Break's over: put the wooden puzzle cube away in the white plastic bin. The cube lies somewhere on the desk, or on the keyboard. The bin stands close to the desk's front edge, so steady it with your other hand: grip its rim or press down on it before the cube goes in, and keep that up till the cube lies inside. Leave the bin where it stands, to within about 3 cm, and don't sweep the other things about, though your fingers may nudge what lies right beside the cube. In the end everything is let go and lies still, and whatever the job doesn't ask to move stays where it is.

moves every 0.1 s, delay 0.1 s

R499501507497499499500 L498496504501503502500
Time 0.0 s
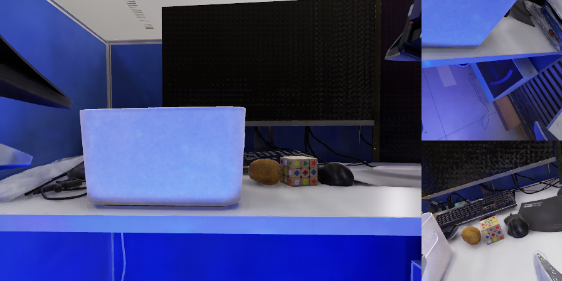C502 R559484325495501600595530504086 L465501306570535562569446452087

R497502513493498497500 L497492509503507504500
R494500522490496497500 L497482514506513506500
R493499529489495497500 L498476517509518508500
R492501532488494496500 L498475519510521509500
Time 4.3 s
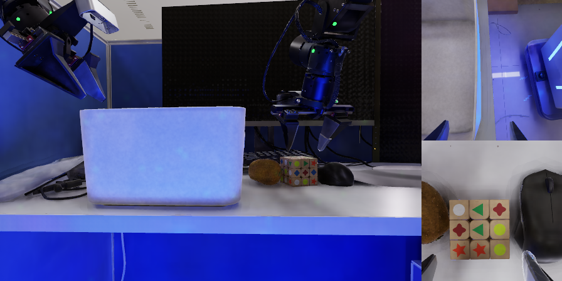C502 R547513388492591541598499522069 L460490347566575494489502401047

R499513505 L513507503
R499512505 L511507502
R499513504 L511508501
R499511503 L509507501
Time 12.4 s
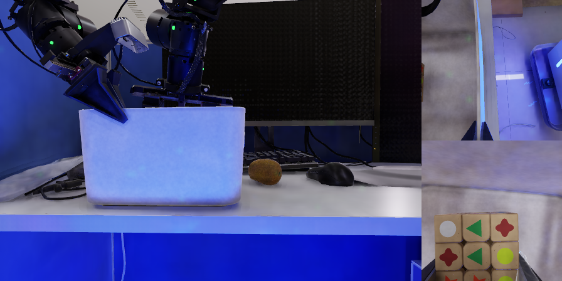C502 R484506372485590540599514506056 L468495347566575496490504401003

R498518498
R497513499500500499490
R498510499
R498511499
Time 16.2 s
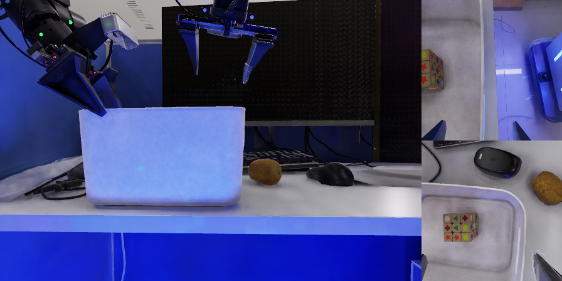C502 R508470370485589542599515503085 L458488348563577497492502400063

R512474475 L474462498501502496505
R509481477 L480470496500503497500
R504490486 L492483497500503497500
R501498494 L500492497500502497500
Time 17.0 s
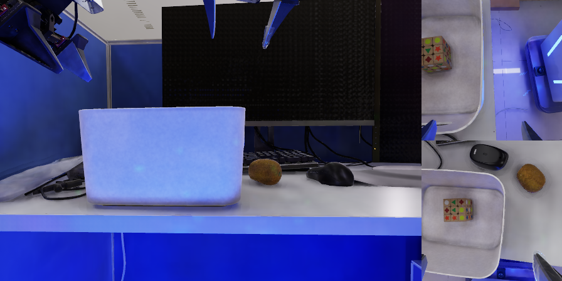C502 R511462364484590542599515504085 L450479348564577495491501400066

R499501499 L504496501501501497500
L502498500
hold
hold
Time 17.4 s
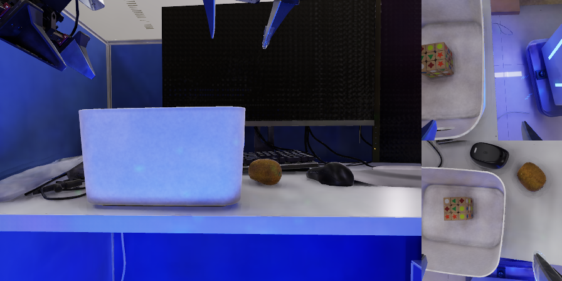C502 R511462363484590541599515505085 L451478348566575496490503401066

hold
hold
hold
hold
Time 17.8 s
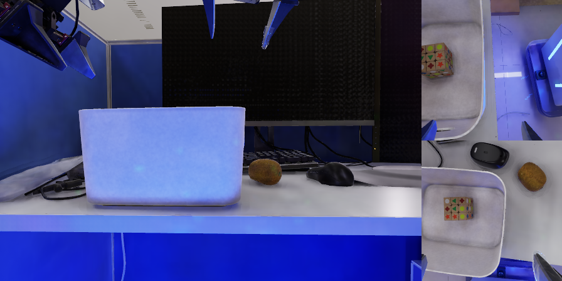C502 R511463363484590541599515505085 L451478348566575495490503401066

hold
hold
hold
hold
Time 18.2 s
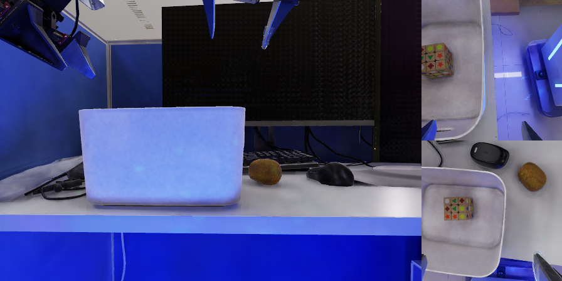C502 R511463363484590541599515505085 L451478348566575495490503401066

hold
hold
hold
hold
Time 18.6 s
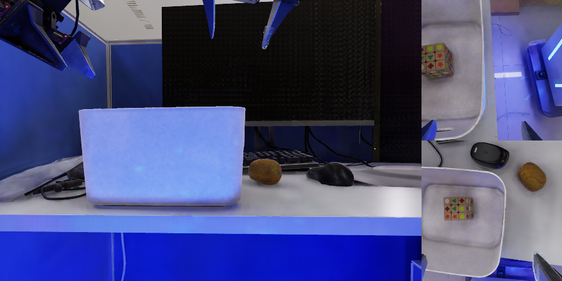C502 R511463363484590541599515505085 L451478348566575495490503401066

done
